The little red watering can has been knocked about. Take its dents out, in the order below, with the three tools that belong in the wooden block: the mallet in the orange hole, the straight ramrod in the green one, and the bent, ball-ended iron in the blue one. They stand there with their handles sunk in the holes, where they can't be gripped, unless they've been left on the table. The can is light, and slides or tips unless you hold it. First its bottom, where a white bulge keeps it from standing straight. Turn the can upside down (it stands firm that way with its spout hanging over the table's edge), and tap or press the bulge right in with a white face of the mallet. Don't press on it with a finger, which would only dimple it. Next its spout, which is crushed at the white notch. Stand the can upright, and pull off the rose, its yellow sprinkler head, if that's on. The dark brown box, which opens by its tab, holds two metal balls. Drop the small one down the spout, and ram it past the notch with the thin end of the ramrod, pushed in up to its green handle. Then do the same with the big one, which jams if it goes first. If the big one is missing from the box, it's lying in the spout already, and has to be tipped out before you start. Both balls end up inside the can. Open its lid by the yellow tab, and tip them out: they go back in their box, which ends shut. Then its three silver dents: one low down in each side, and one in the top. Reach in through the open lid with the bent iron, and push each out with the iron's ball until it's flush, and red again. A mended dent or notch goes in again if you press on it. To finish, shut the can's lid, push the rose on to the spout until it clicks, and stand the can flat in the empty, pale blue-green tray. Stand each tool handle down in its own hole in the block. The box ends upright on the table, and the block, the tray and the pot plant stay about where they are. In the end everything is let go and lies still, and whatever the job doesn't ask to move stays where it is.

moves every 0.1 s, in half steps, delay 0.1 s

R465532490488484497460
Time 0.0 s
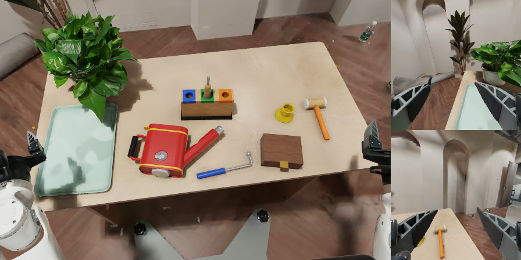C562 R625641328522499598598498478082e584645191 L379652327457519588590512541082e451654205

R429566479474468496460
R416584472468462494460
R414582472468462494460
R414584472470462494464
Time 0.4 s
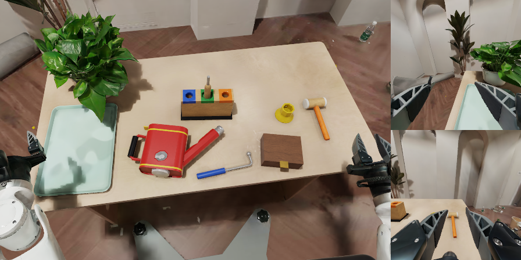C562 R611653325501514599600493500029e588639186 L379652327457519588590512541082e451654205

R414582472472460494481
R416584470470460494500
R418582472472460494500
R416582472474458496500
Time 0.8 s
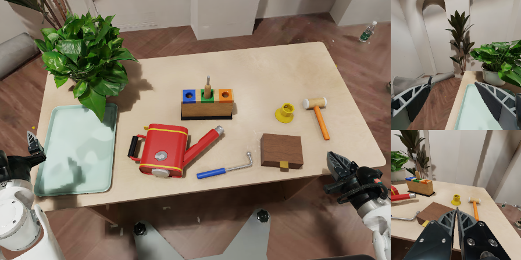C562 R593669319474534590595492530000e597634185 L379652327457519588590512541082e451654205

R416582472474458496500
R416580472476456496500
R416578474476456496500
R453546487486476497500
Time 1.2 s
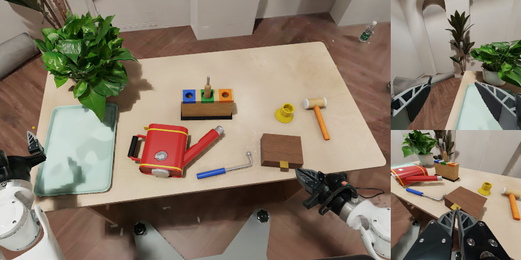C562 R575686313450550571581498559000e607632191 L379652327457519588590512541082e451654205

R488510499498492498500
hold
hold
hold
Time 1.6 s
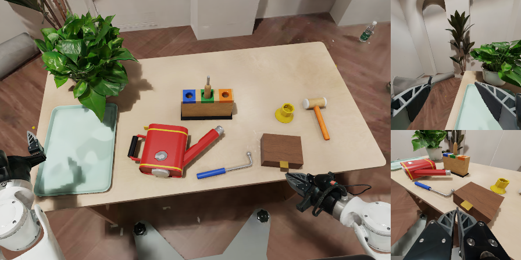C562 R572690312446553565577500564000e610633195 L379652327457519588590512541082e451654205

hold
R495522514
R488540527
R489538537
R493526542500502500500
R500512536
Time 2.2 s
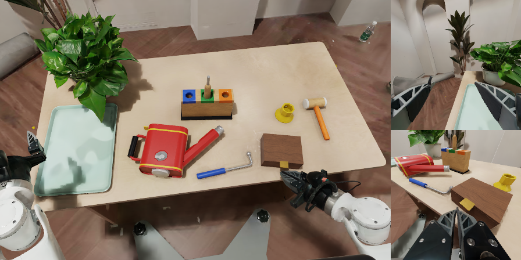C562 R570697317446553565577500564000e610636200 L379652327457519588590512541082e451654205

R500504528
R501480518
R499458508
R501434512
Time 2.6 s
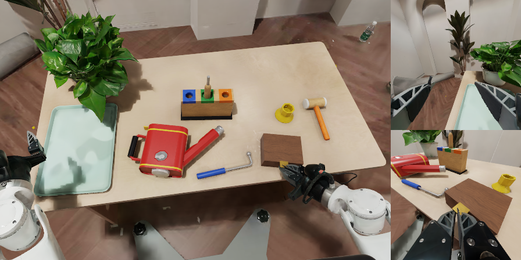C562 R570696321446554565577500564000e610638204 L379652327457519588590512541082e451654205

R501426518
R502422530
R503424538
R505430552
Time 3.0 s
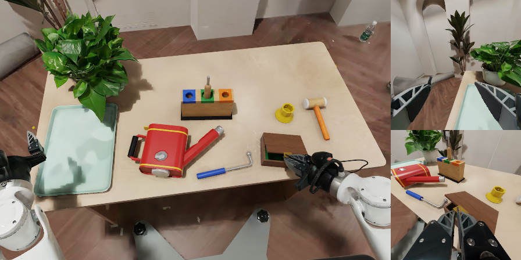C562 R571682325446554565577501564000e613637206 L379652327457519588590512541082e451654205

R506436561
R506446567
R507456569
R505472548
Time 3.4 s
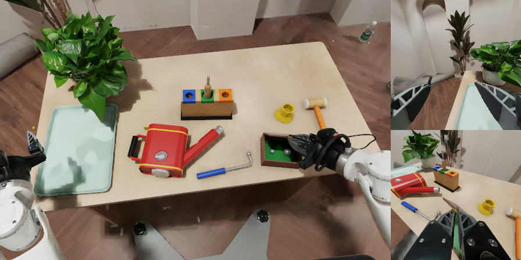C562 R572671337446554565577500564000e616638217 L379652327457519588590512541082e451654205

R505482552
R506488563
R505486550
R505494548
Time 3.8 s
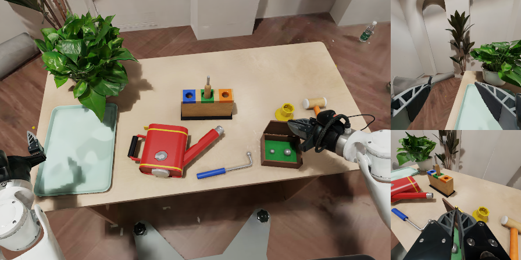C562 R573668347446554565577500564000e617639228 L379652327457519588590512541082e451654205

R504506556
R505506538
R503506510498502498500
R506520472490506493500
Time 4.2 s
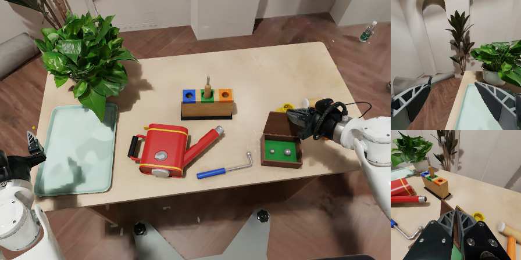C562 R574669355446553565577500564000e616639235 L379652327457519588590512541082e451654205

R508534446483508489500
R507542432481508489500
R503526454489506491500
R503526454489506491500
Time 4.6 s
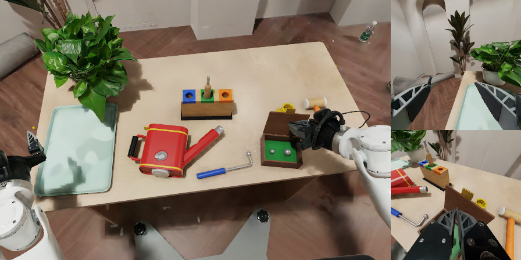C562 R576675346454564562581500559000e617638229 L379652327457519588590512541082e451654205

R506532444485508489500
R504536438483508489500
R501526456486506493500
R500520464490504495500e511486483
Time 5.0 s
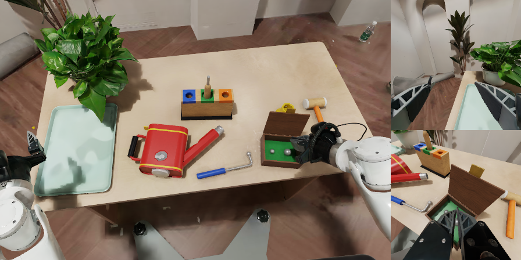C562 R577682335463574557584500554000e618637223 L379652327457519588590512541082e451654205

R502520466490504493500e513484483
R502522464490504493500
R500516470492502495500
R500512476494502498500
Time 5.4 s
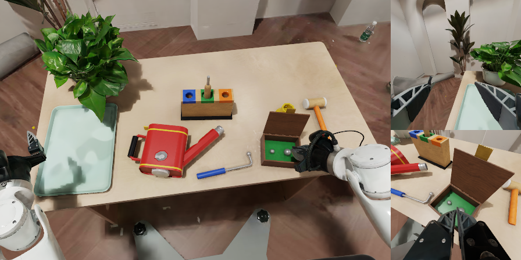C562 R578685330467578554586500552000e619636220 L379652327457519588590512541082e451654205

R501508484496502498500
R501508486496502498500e512486499
R501508486496502498500e516482499
R501508484494502496500
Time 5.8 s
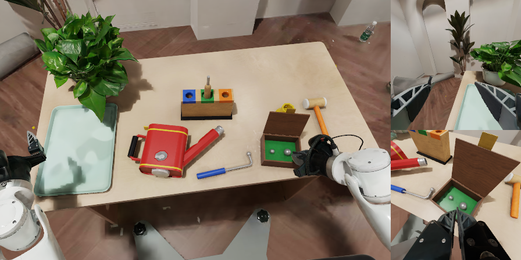C562 R578687327470580552587500550000e619635219 L379652327457519588590512541082e451654205

R499508484494502496500
R495504490
R496502494e512486501
Re512486501
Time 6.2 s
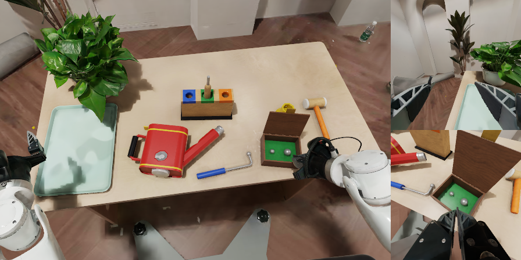C562 R579688324472582550587500549000e620634218 L379652327457519588590512541082e451654205

hold
hold
hold
hold
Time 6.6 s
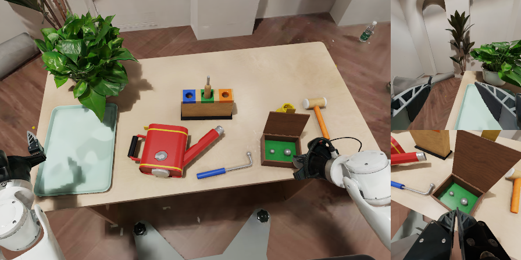C562 R579688324472582550587499549000e622632219 L379652327457519588590512541082e451654205

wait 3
R525498518500504500540
R550496533500508500540
R567490545500512500531
R544492529500508500511e523476522
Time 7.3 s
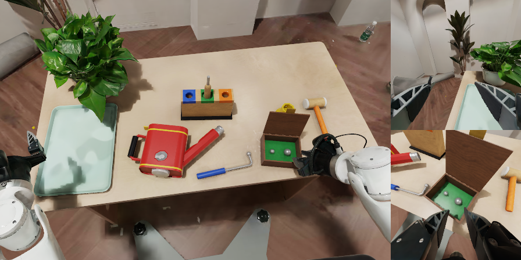C562 R584688327473582550589501546035e623631221 L379652327457519588590512541082e451654205

R544494531502508498500e524472524
R556498536500508496500
R565494544498512498500
R540492531500508500500
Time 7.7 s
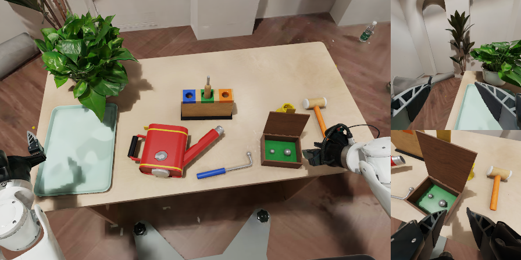C562 R596687335477583551592500540041e626627226 L379652327457519588590512541082e451654205

R540496535502508500500e514480527
R549500543500512500500e516476537
R565500552500514496500
R540496537502508498500
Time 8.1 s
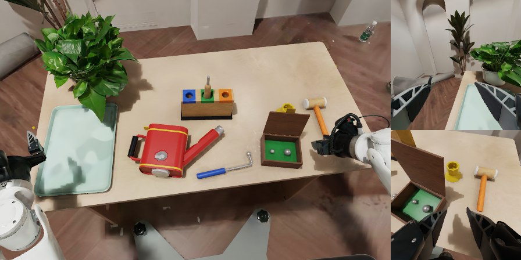C562 R603687341480583553594501534041e628625231 L379652327457519588590512541082e451654205

R536500538500510498500
R543506551500514500500e499496542
R544504557502516500500e497496546
R535498540502512498500
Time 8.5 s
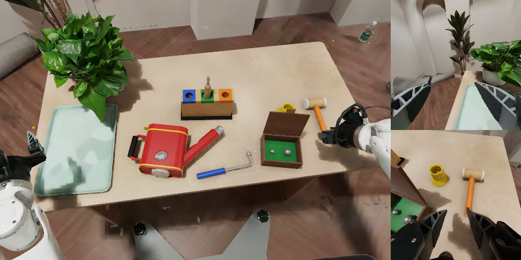C562 R611689349485583554597501526041e627625238 L379652327457519588590512541082e451654205

R520502535502510500500
R514512535502510500500
R512510533502510500500e492502530
R508506529500508502500e496494526
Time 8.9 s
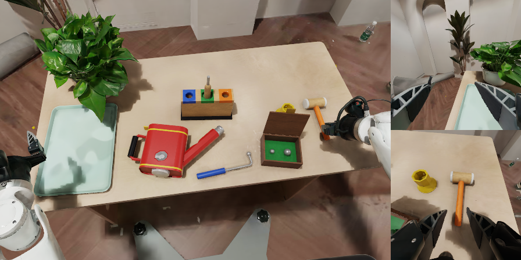C562 R615691356490583555598500519041e625627244 L379652327457519588590512541082e451654205

R513504523500506500500
R511500521
R505504516502504500500
R505504516502506500500
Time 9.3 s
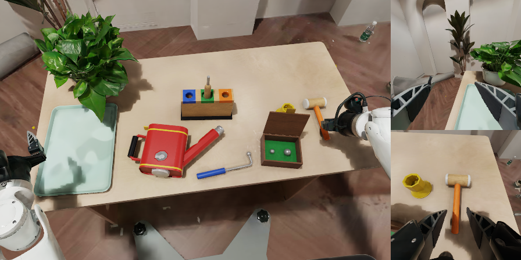C562 R617692360492583556599500515041e624626248 L379652327457519588590512541082e451654205

R505504514e501492516
R505504514500504500500e503488516
R511500509
R506496506
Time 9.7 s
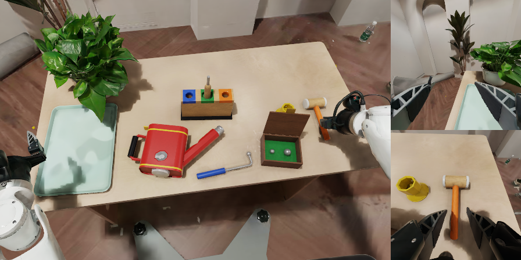C562 R617693362493582556599500512041e624626250 L379652327457519588590512541082e451654205

R504498502
R504498502
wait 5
R493518510
R489532517502502500500
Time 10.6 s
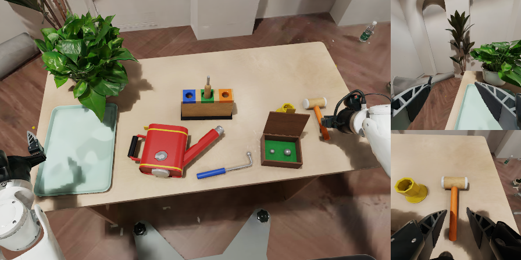C562 R618693363494582557599500511041e623626251 L379652327457519588590512541082e451654205

R483534517504502500500
R489518509
R493516510
R497516512
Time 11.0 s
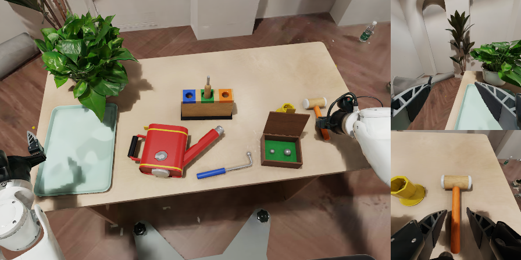C562 R616698366495581558599499511041e621629253 L379652327457519588590512541082e451654205

R495518512
R495514510
R495512510e497494516
R495512510e497494516
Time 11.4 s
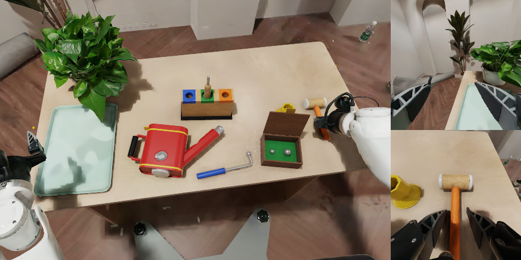C562 R615702368494581558599500511041e619629256 L379652327457519588590512541082e451654205

R501510510
R499508508
R496506504
hold
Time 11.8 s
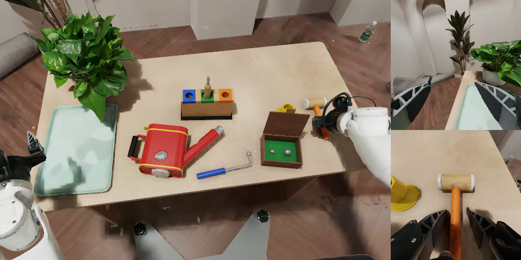C562 R616703370495581558599499510041e618629257 L379652327457519588590512541082e451654205

hold
R496500500
R496500500
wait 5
R500502500500502500460 L538486503490514503478
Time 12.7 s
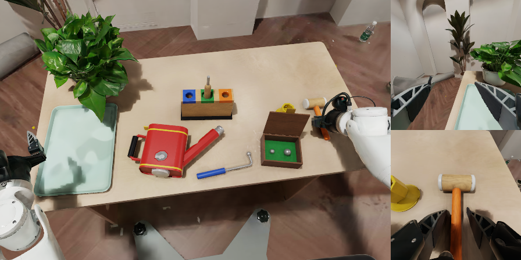C562 R616703370495581558599499511041e618629258 L379652327457519588590512541082e450654205

R500502500500502500460 L574474505478528507478
R498500500500500502474 L588462506475534508488
R500500500500500500483 L588464506477534509500
R502500500500500500483 L588466506477536509500
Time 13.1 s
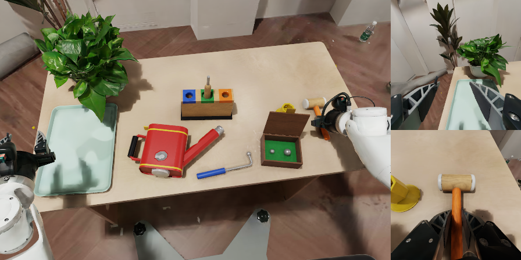C562 R615704370495581558599499510018e618629257 L393647328473531591596519521061e443650201

R502500500500500500483 L586468506477536509500
R500460500 L584468506481536509500
R500420498 L584472506482538507500
R488382495518484495490 L584474504482540507500
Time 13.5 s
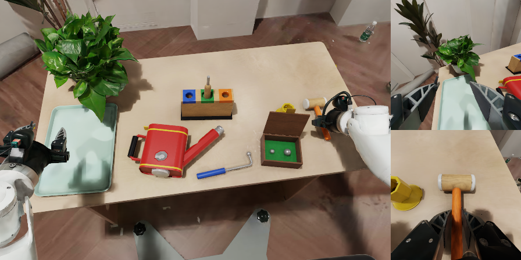C562 R615699369494582557600500510018e620628256 L411641329496544589596525492061e430643200

R473372484535470488490 L584472504483538509500
R456382465539462483490 L588472506485538507500
R443390456541460481490 L592470506486540505500e431436536
R425404453544464479490 L588472506488540505500e435432540
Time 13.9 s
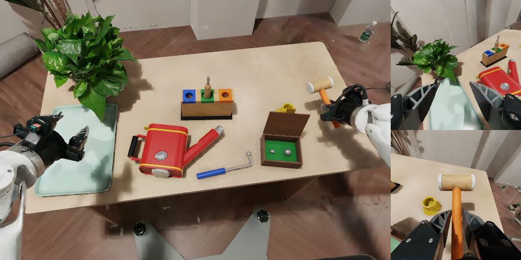C562 R607673367486565575595488529018e631616244 L430636330519555581589526462061e417633205

R413416450542466477490 L586476506489538507500
R393432447540468477490 L590478506492536503500
R387442448540472475490 L590476504492534503500
R375454450540476479490 L590478504492532503500e462432556
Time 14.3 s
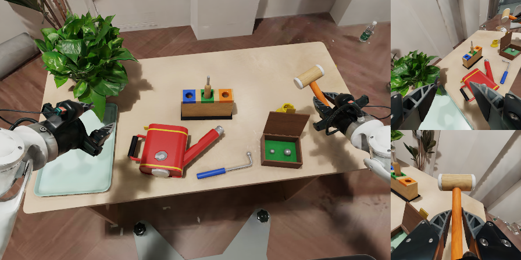C562 R589653359477540589583460539018e637601237 L449630331538561569574524438061e407621215

R373454453539480481490 L590480504494530502500e468430558
R369458457539484485490 L586484506496528502500
R364456463539486487490 L588484506496526502500
R362462463537488488490 L592482504496522500500
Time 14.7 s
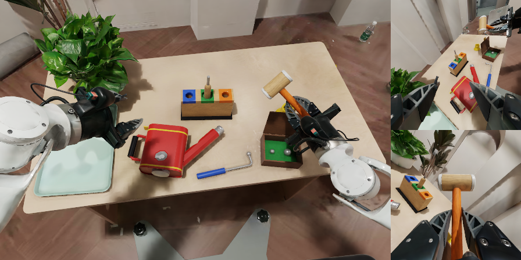C562 R564645350469518593568435535018e634611235 L467626332551564557559522422061e402611228

R362464465537490488490 L596482504496518500500
R360474465535492488490e425612511 L598482505498516500500e523512578
R360478467535494490490e415606516 L598482505500514498500e527506576
R362486467533496492490 L594486504498510498500
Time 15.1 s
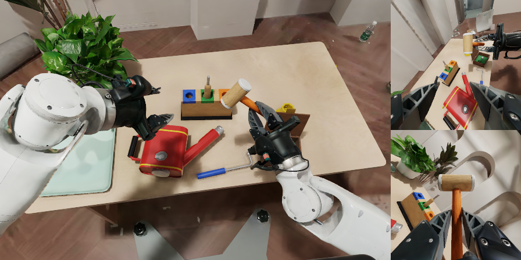C562 R537639342464496593557420519018e622632236 L486622333558565549549521415061e406612244

R360486467533496490490 L596484504498508500500
R415492480518496495490 L554492502
R470496496 L514504499
R500494504 L500504500
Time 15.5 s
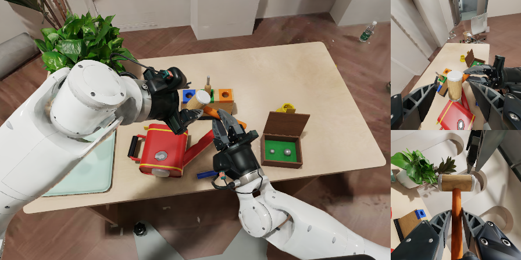C562 R516637337461483591552415506018e609645240 L501620333560565546545520413061e408607254

R498496502
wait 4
L507510509502502498500
L513520517502504498500
L515524515500504498500
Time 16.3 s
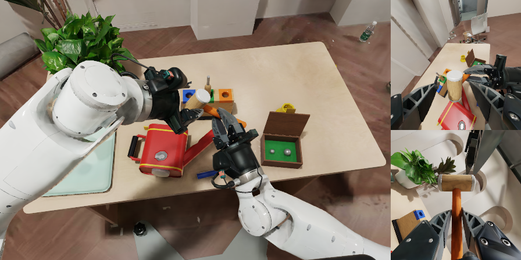C562 R516637337461482591552415505018e608645241 L502621335561564547545521413061e408607255

L512514507e496486502
L510512505e496480502
L506512506
L510512505
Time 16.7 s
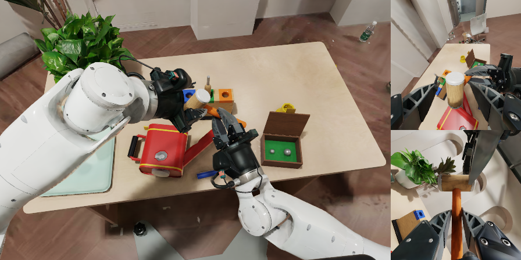C562 R516637337461482591552415505018e608645241 L503624337561564546544520413061e409606256

L514508507
L512510507
L512510507e498484506
L510506503e496478504
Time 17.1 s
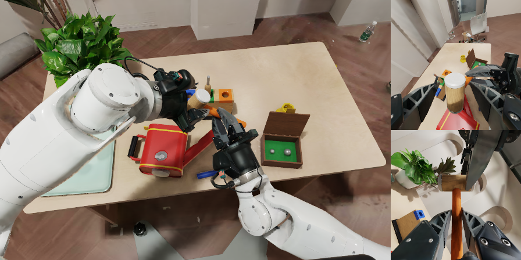C562 R516637337461482591552415505018e608645241 L506626338562564546544520412061e410606257

L500504502
hold
hold
hold
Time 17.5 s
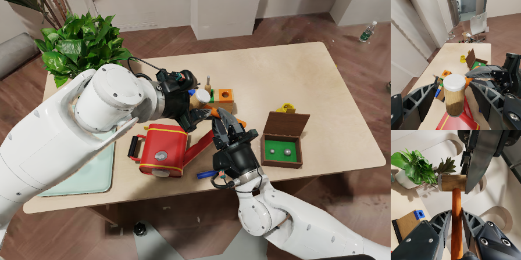C562 R516637337461482591552415505018e608645241 L506626339562564546544520412061e409604258

hold
L500500500500502498460
L500500498500502498460
L500502500500500500460
L500500500500500500463
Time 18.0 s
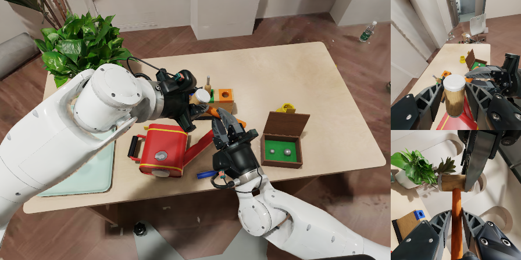C562 R516637337461482591552415505018e608645241 L506626338562564545543520412038e409603258

L500500500500500500463
L500500500500500500463
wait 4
R502500500500500500527
R502500500500500500527
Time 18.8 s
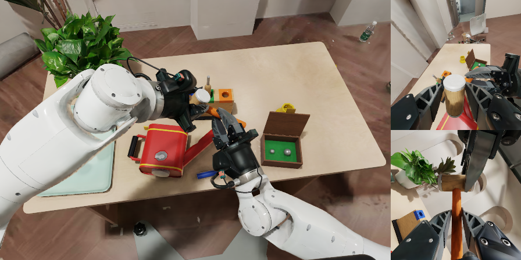C562 R516637337461482591552415505020e608645241 L506626338562564545543520412038e409603258

R500500500500500500522
hold
hold
hold
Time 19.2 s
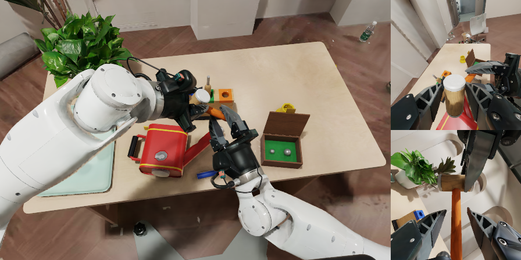C562 R516637337461482590552415505044e609644240 L506626338562564545543520412038e409603257

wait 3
R521510451
R543520401
R526564416485496487500 L448492499500496494490
R501596454472492476500 L396482497503490486490
R490584493464490470500 L366480497503484484490
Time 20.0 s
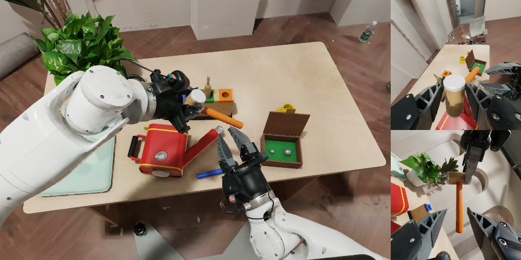C562 R521647323459493591545412513044e616639235 L496624338564560548547519414038e405600249

R485570513458488463500 L371482487503488484490
R486546525462484463500 L371484481503488486490
R486538527464482464500 L369486477501486486490
R490530529464480464500e499482568 L372490469501488484490
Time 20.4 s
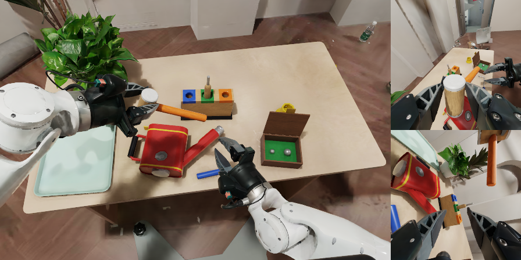C562 R518661325453529583520412543044e619635241 L474621335567552553554515417038e398592229

R488526531464478466500e489484575 L372494465501488484490
R492524536466478466500 L372500459501488486490
R489526537466478468500 L375500454501488484490
R487524539464476468500 L375502448499488484490
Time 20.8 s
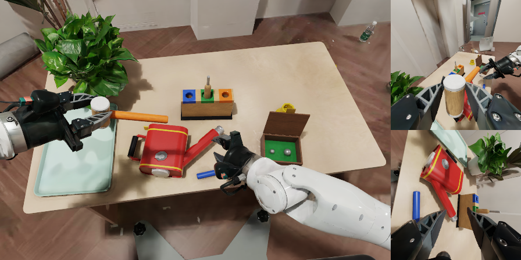C562 R516671329453564561489428568044e617631257 L449618327569542559561509421038e399579211

R487524541464474470500 L377504444499490484490
R487524545464474472500 L382506438501490484490e518456471
R487528543462474471500 L382508434499490484490e515462479
R485530543462472473500 L428510461496492494490
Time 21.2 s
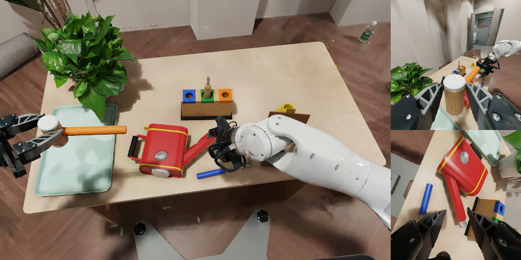C562 R515679335462588528460457581044e606626275 L426618315571531563566502425038e402571203

R483532545460472475500 L473506490
R483536547458472475500
R481536547458472475500
R486520531477486486500
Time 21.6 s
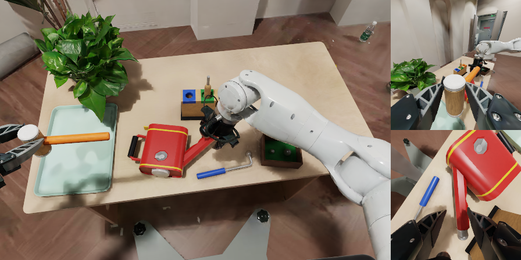C562 R513687342477597492437492577044e586620290 L420619312569531565568500427038e403569202

R489502513494498496500e463480516
hold
hold
hold
